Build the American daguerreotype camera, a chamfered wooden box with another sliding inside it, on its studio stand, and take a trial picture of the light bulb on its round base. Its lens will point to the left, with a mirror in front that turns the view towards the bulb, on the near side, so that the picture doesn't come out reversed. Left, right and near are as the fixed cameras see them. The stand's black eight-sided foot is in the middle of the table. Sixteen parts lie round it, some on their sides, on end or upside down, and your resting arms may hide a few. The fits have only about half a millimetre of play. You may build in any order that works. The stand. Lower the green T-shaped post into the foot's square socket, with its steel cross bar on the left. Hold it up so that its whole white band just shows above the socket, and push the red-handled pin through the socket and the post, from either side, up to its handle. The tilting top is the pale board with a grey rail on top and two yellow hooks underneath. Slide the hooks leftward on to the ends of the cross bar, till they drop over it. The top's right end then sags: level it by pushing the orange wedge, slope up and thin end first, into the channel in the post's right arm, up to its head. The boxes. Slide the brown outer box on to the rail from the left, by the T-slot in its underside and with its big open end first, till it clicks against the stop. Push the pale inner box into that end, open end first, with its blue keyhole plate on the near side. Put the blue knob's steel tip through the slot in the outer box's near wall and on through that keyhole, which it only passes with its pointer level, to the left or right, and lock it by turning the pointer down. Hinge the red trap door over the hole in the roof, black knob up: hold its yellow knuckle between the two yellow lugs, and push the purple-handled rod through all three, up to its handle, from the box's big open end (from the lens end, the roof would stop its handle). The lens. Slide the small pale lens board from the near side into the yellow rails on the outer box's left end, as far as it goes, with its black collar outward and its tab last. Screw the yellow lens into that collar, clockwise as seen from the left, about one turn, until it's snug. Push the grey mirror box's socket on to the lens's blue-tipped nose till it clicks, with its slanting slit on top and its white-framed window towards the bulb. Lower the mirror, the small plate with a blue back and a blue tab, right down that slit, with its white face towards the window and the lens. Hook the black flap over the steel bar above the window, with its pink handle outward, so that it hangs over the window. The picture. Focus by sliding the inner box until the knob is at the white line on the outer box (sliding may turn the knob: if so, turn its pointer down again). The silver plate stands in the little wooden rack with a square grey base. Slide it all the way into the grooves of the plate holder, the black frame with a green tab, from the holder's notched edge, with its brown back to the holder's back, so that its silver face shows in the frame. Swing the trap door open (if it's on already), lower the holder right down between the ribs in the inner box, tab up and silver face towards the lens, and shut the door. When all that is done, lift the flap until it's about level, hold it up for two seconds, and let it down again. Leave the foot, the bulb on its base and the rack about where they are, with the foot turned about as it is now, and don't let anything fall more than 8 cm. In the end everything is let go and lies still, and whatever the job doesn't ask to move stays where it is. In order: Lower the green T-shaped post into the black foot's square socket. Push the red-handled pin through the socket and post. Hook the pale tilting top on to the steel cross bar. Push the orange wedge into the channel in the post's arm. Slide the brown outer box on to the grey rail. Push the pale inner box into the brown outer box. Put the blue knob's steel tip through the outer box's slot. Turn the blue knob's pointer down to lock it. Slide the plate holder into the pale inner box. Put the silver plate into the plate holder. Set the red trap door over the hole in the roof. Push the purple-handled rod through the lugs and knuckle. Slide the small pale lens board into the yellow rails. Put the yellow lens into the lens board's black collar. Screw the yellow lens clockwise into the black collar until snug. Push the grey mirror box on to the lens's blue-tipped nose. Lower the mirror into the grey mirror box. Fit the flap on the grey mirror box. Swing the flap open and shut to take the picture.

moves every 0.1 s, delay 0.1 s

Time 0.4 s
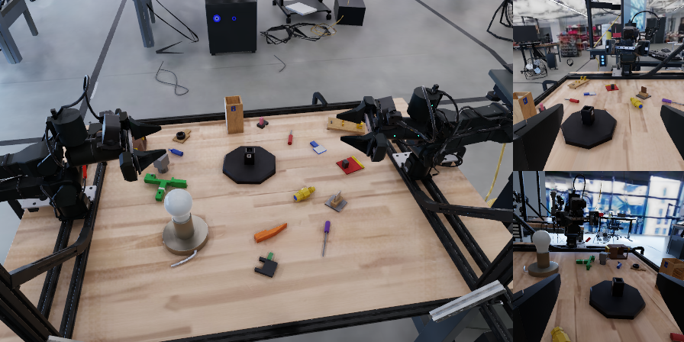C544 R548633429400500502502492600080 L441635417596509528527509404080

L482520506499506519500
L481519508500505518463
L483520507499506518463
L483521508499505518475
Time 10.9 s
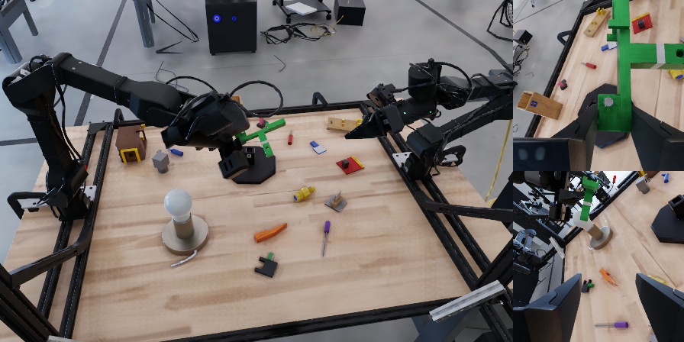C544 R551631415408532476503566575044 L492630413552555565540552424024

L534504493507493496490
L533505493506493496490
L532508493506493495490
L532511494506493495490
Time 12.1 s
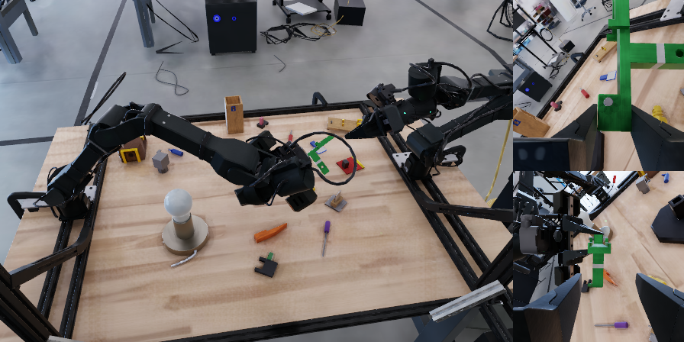C544 R551631415408532476503566575044 L520642407543534583560558445024

L503502500
L503503499
L504504500
L503504499501499499490
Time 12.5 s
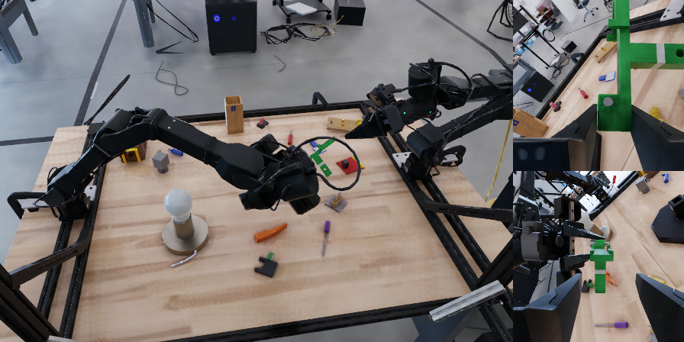C544 R551631415408532476503566575044 L521644407543533584560558446024

L503502499
L503503499
L503502500
L502501499
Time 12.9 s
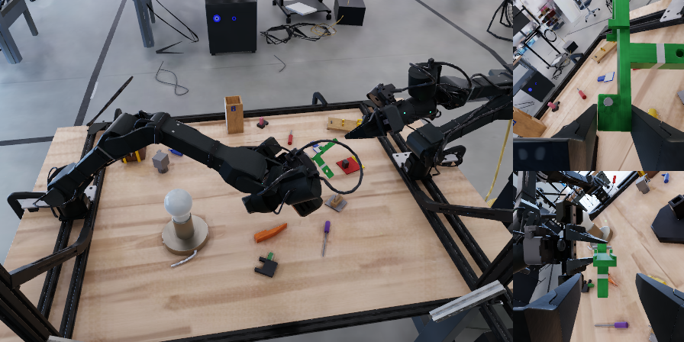C544 R551631415408532476503566575044 L523645407543532584562558447024

L500499501
hold
hold
hold
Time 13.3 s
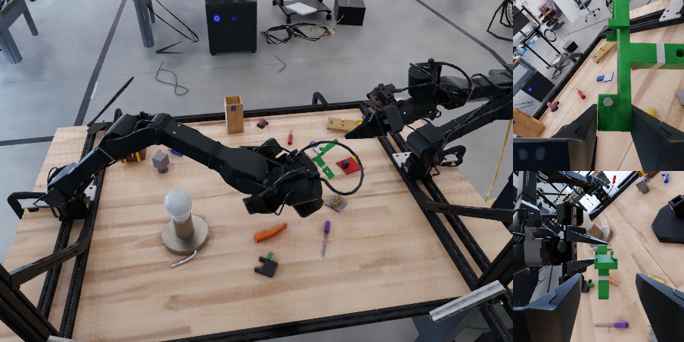C544 R551631415408532476503566575044 L523645407543532584562558447024

hold
R498501499
R495501498
R492503497
R491504498
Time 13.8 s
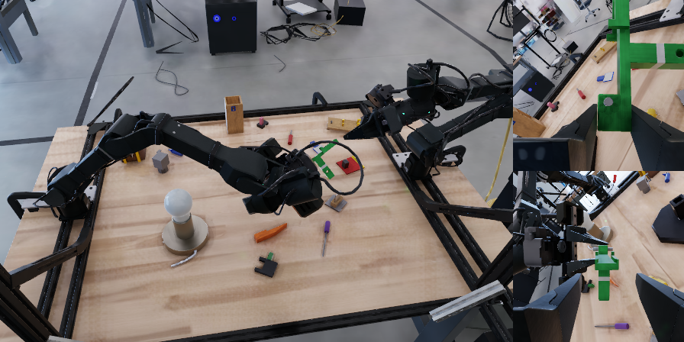C544 R549631414408532476503566575044 L523645407542532585562558447024

R491504498
R492503498
R493503498
R494502498
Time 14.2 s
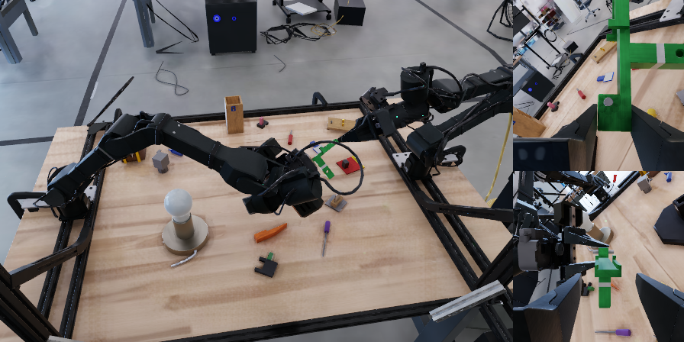C544 R546632413408532477504566575044 L523645407542532585562558447024

R494502499
R494502499
R495502499
R496501499
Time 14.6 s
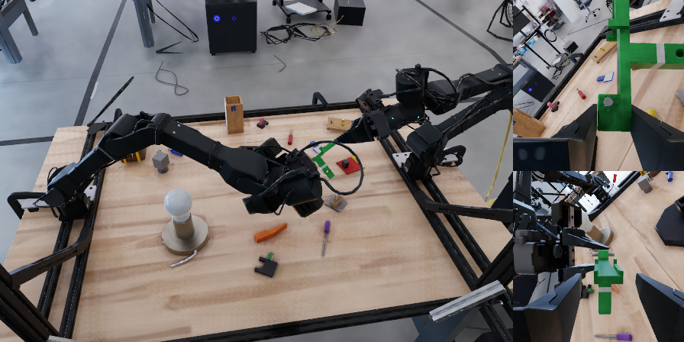C544 R544633413408532477504566575044 L523645407542532585562558447024

R496502499
R495502499
R495502499
R496502499
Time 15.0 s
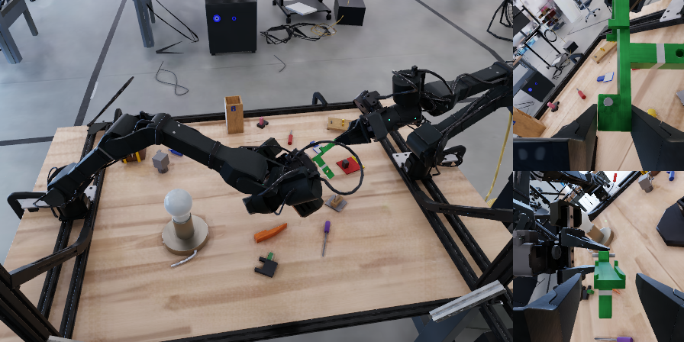C544 R542634412408532477504566575044 L523645407542532585562558447024

R496502499
R496502499
R495502499
R496502500
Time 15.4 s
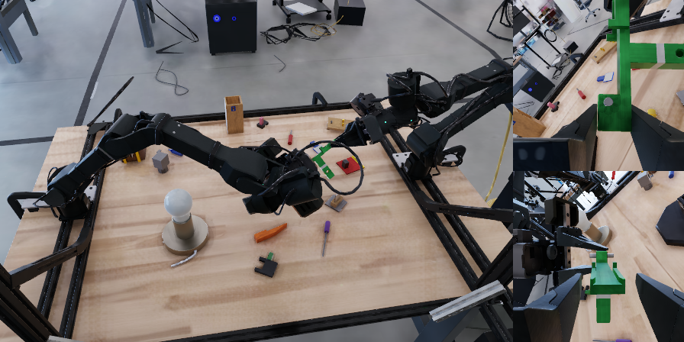C544 R540635412409533477505565576044 L523645407542532585562558447024

R497501500500501501460
R498501499500500500460
R499501500500500500469
R500500500500500500477
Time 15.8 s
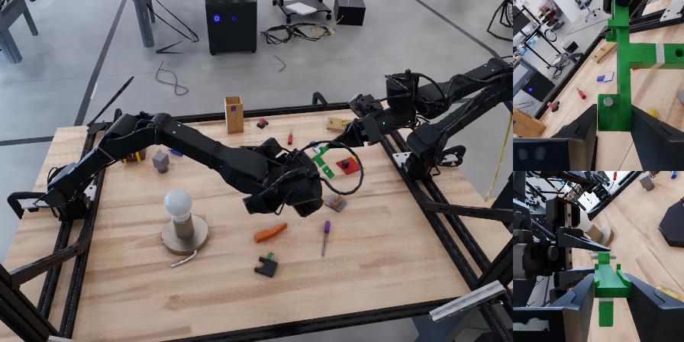C544 R539635411408533476504566575024 L523645407542532585562558447024

R500500501500501500477
R499500501500500500477
hold
hold
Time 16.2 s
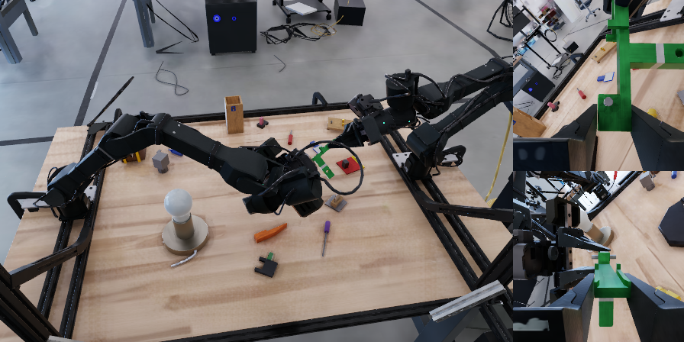C544 R539635411408532476503565576024 L523645407542532585562558447024

hold
hold
L500500500501500500520
L500501500501500500520
L500500499500500500517
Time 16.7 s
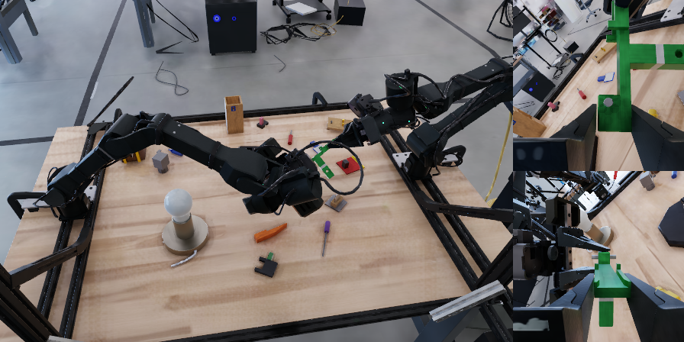C544 R539636412409533477504565576024 L523645407543531585562558447040

L500501499
hold
hold
hold
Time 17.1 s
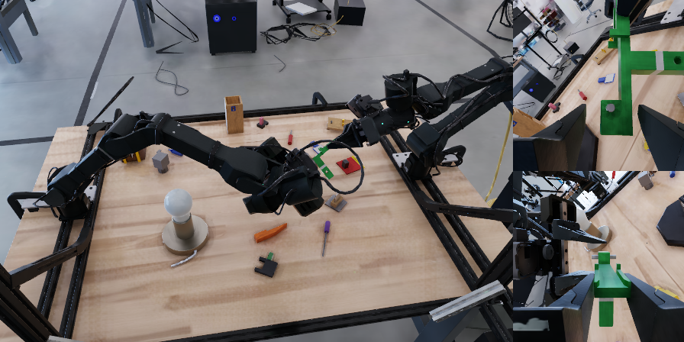C544 R539636412409533477504565576024 L523644407542532585562558447042

L499501499
L498500499
L496498493
L494497489
L493496487
L496498492
